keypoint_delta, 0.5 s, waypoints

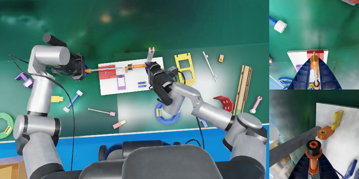R 55 995 272, -34 68 65, 8 71 -70, 17. L -230 976 241, 25 97 3, -11 -1 99, 18. Camera 1071, 0 99 15, 100 0 0

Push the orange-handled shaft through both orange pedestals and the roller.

R499505501501512489499488512 L501507500503500482499500518
